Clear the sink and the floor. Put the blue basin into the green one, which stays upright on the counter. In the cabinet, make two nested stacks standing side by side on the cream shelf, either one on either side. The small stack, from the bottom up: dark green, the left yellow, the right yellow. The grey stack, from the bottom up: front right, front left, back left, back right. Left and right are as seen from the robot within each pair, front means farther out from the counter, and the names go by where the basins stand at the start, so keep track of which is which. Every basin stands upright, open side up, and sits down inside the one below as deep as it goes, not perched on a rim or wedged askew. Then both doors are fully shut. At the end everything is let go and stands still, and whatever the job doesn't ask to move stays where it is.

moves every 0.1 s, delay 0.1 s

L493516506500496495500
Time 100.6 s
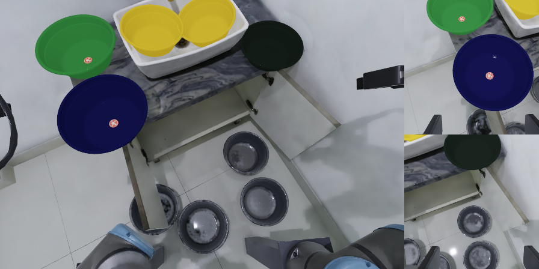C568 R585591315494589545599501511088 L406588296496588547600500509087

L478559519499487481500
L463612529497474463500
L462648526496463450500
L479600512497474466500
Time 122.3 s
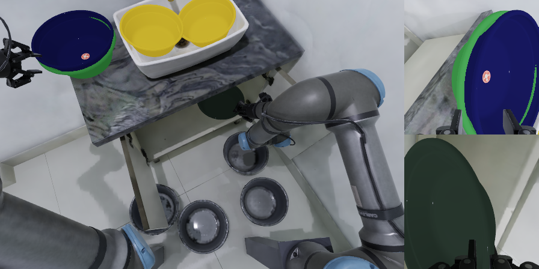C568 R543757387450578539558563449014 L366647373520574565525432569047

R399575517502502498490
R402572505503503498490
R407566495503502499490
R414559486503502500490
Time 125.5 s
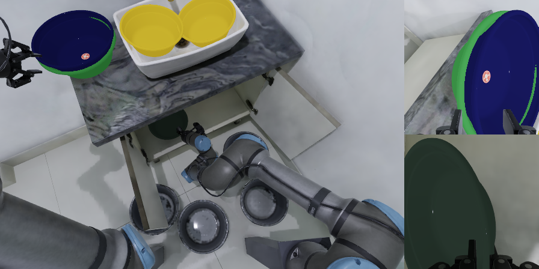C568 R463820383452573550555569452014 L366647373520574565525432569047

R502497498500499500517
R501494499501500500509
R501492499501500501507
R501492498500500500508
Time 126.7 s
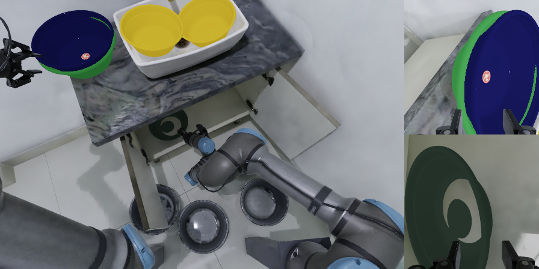C568 R468814378452572550555569452048 L366647373520574565525432569047

R505486495
R505486494
R502490497
R500494499
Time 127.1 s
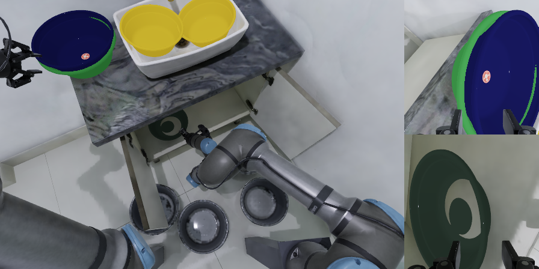C568 R470811376452572550555569452048 L366647373520574565525432569047

R498497501
R498497501
R498497501
R498497501
R498498501
hold
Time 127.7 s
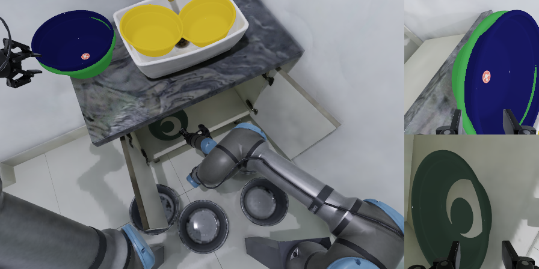C568 R470809375452572550555569452048 L366647373520574565525432569047

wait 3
R502497502499499499500
R509489507497497498500
R520477513494494497500
R533463517490492497500
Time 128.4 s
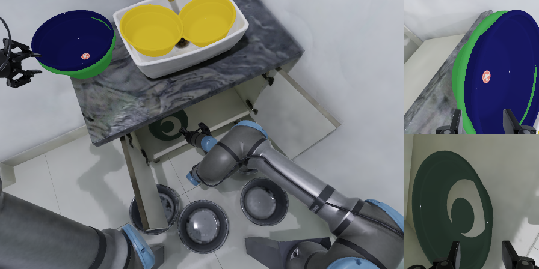C568 R472807377452574547557567452048 L366647373520574565525432569047

R545448516487490498500
R558433511484489500500
R569419501483488503500
R578405490483489507500
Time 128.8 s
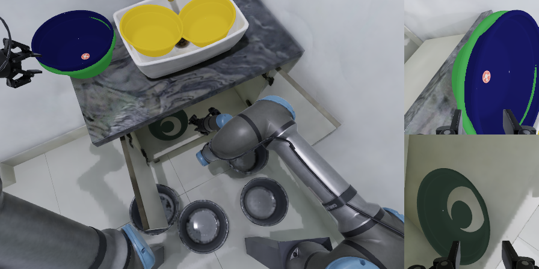C568 R489787381448581526564557449048 L366647373520574565525432569047

R582395478484491512500
R582389467485493516500
R577388459487495518500
R570391455490498519500
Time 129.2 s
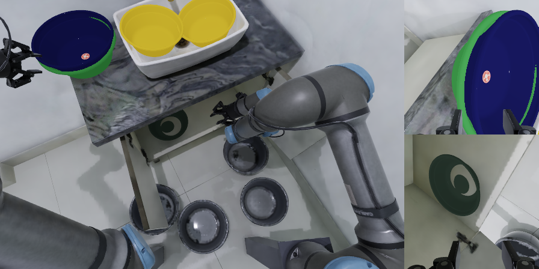C568 R519749372434575503562556445048 L366647373520574565525432569047

R560401455492500519500
R548417460495502517500
R535437468497502514500
R521461480499502509500
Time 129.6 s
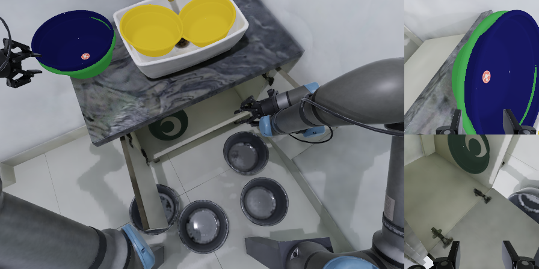C568 R540714356419558496548563439048 L366647373520574565525432569047

R509483491499501504500
R502497498
R501501499
hold
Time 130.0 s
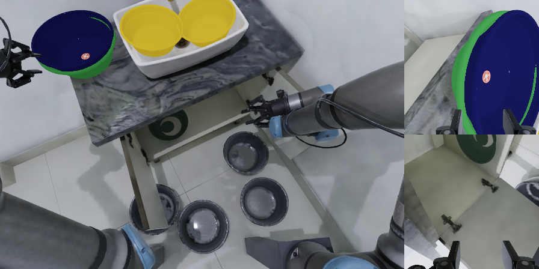C568 R543707353415553497543565437048 L366647373520574565525432569047

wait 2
R494490514502499498500
R475457547507498493500
R447406584515497488500
R457422564512498491500
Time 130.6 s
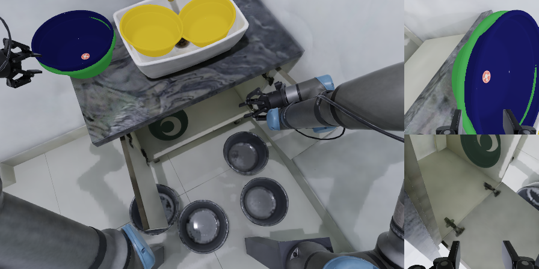C568 R541702359417556497546565440048 L366647373520574565525432569047

R445392563514499491500
R435361556516501492500
R442375547515501494500
R455392524512502497500
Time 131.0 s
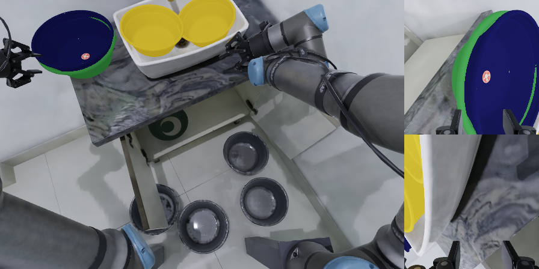C568 R516653387426566510556570456048 L366647373520574565525432569047

R470423512508502498500
R474434509507501498500
R495484501
hold
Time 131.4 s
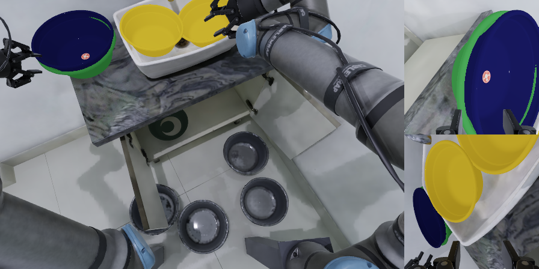C568 R506627392428567518557572462048 L366647373520574565525432569047

hold
hold
R496502504500500499500
R487511516499500495500
R475525530498500490500
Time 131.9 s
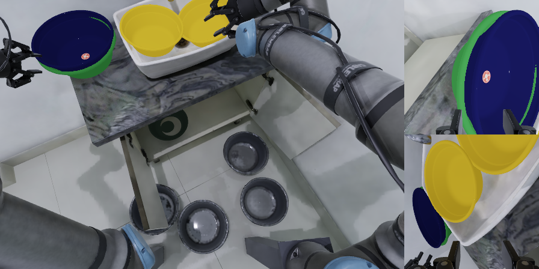C568 R505628393429568518558572462048 L366647373520574565525432569047

R465537539497500485500
R460544541498499482500
R458545538498499481500
R462544531499498482500
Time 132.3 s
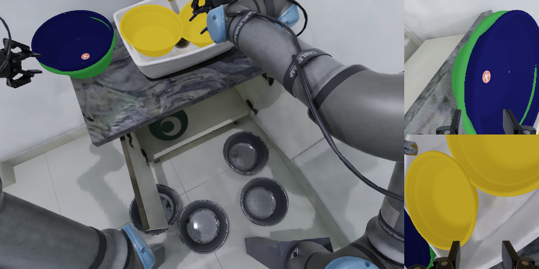C568 R494638405440578517569561460048 L366647373520574565525432569047

R469536522499498485500
R481525513499499490500
R491513505499500495500
R498506501
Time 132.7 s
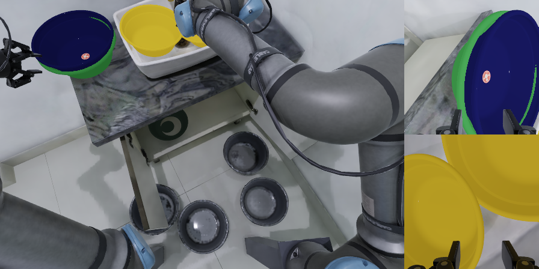C568 R482651414457589515580545461048 L366647373520574565525432569047

R499503500
R500503500
R500503500
R500503500
R500502500
hold
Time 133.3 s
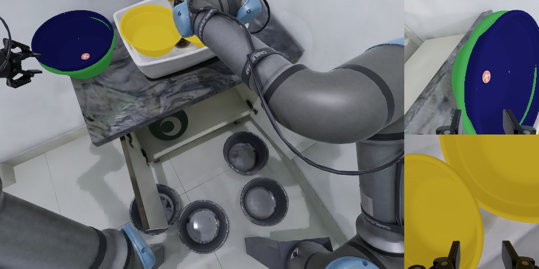C568 R482652415458589514581545461048 L366647373520574565525432569047

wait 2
R497505500500500500490
R495509501500500500490
R493513502500500500490
R494513502
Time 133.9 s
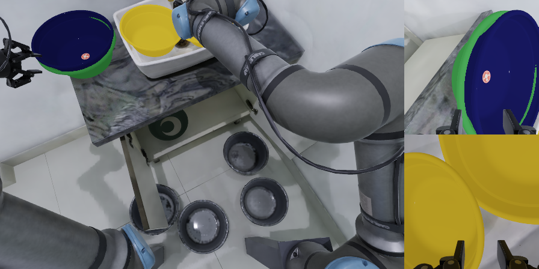C568 R481653415458589514581545461039 L366647373520574565525432569047

R494512503
R494511502
R493511503499500500500
R493511502
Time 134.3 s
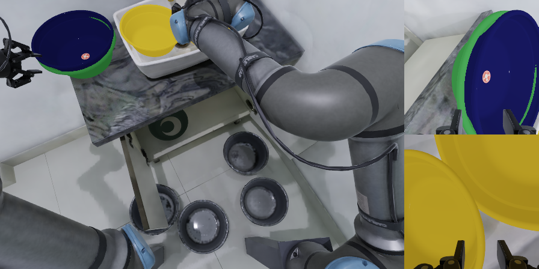C568 R479658416458589514581544461038 L366647373520574565525432569047

R494512502
R494512501
R496508501
R495507502
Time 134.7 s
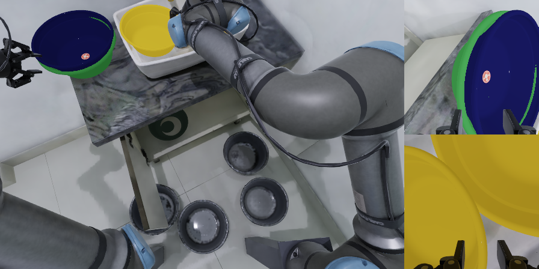C568 R477663416458590513581544460038 L366647373520574565525432569047

R495507502
R495508502
R498503501499500500462
R499500501500500500462
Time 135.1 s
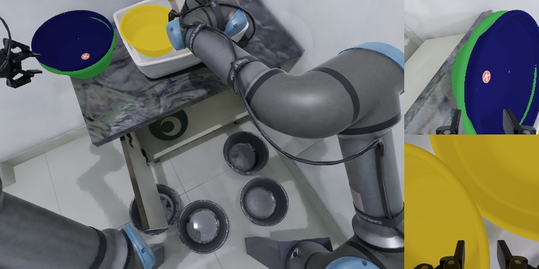C568 R475665417458590513581544460038 L366647373520574565525432569047

R500500500500500500463
R501500500500500500478
R501499500500500500478
R501499500500500500478
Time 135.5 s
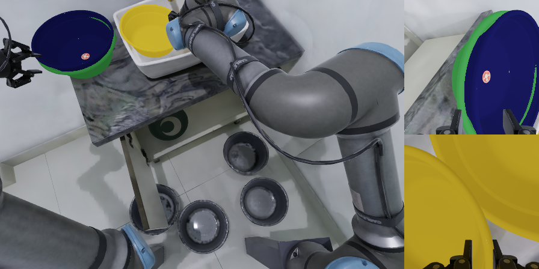C568 R475665417458590513581544460022 L366647373520574565525432569047

hold
hold
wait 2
R502495497
R503490495
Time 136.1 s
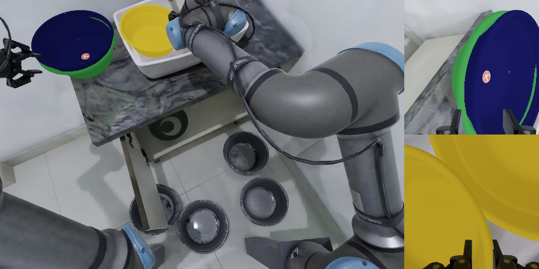C568 R475665417458590513581544460022 L366647373520574565525432569047

R503486493
R502485493
R502485493
R502485493
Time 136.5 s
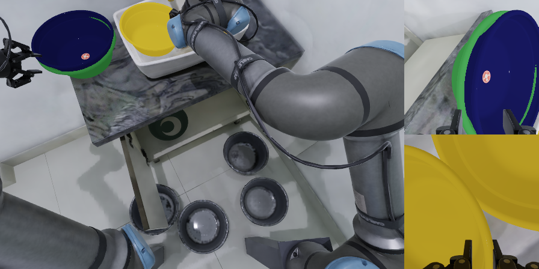C568 R477661414458590513581544460022 L366647373520574565525432569047

R500491495
R499496497
R498499499
R498499499
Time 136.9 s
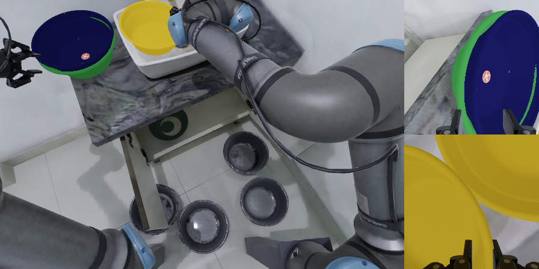C568 R478658413458590513581544460022 L366647373520574565525432569047

R498499500
R498499500
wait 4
R501497498
R503488492501499502490
R508475483503499504490
R512462473505499506490
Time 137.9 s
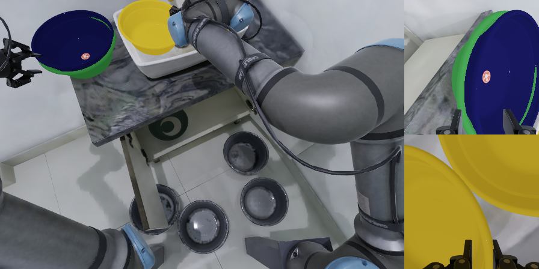C568 R478656411456589513580545461022 L366647373520574565525432569047

R519453464506499507490
R523448454507498508490
R528447446508498508490
R530450439509498509490
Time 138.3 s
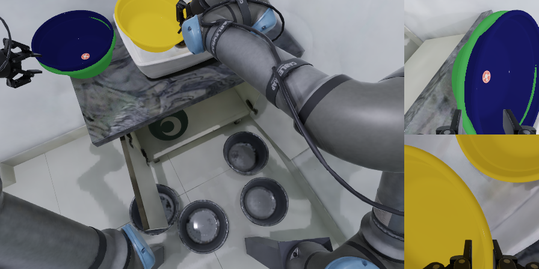C568 R484639397448583519576555467022 L366647373520574565525432569047

R533454435509498509490
R534461432509497509490
R534468434508497508490
R531476438507497507490
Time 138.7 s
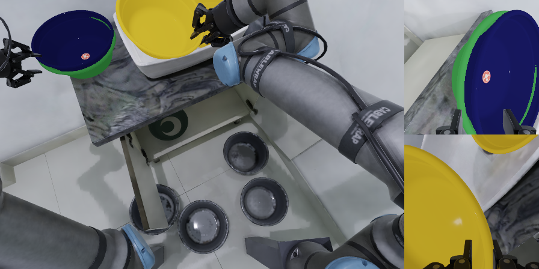C568 R496623373439574526570567476022 L366647373520574565525432569047

R527482447506498506490
R521489458505499504490
R514494474503499503490
R506498489
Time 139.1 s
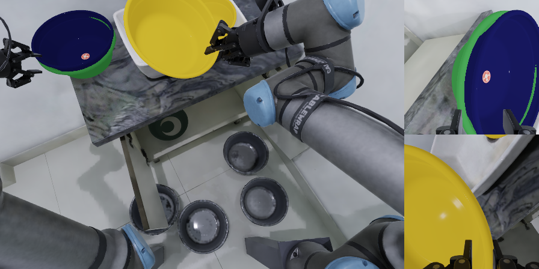C568 R505617354433568530566573482022 L366647373520574565525432569047

R502500498
hold
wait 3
R498511498499499499490
R492541492497496498490
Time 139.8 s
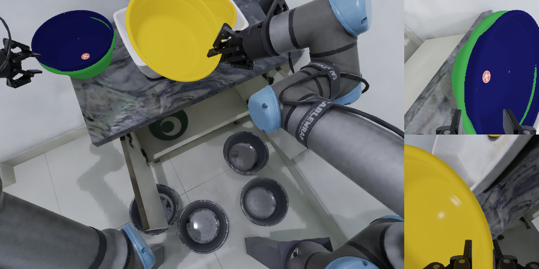C568 R506616353432567530565574483022 L366647373520574565525432569047

R486581480494492497490
R484617463491488497490
R488636443488486496490
R494591457492490497490
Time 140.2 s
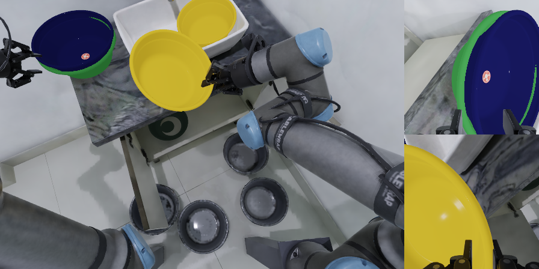C568 R502641346432571520569571484022 L366647373520574565525432569047

R501590445491489497490
R510596427490488498490
R510583435491490498490
R516567432491490498490
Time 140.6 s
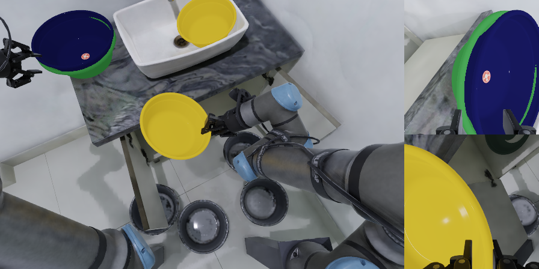C568 R503684321434575498574566487022 L366647373520574565525432569047

R521560425491489499490
R530569404488487498490
R527544425491491499490
R518524452494494499490
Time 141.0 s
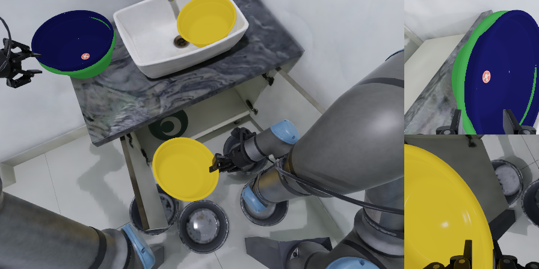C568 R510704296436575482577563489022 L366647373520574565525432569047

R508510479497498500490
R502502495
hold
hold
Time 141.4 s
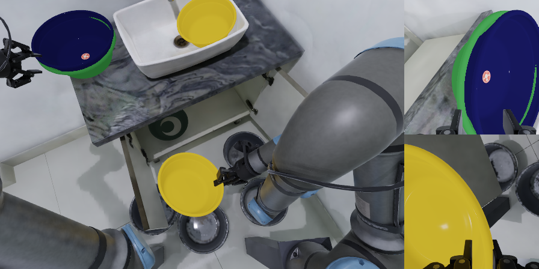C568 R515710284437574475577562489022 L366647373520574565525432569047

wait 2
R498502503500500499490
R494510512500502497490
R487521525500505495490
R480533538500508492490
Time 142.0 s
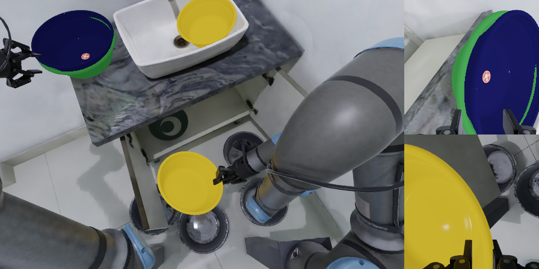C568 R514711286438574475578561489022 L366647373520574565525432569047

R474542548500510490490
R468550558500513489490
R464557565500516488490
R461563570500518488490
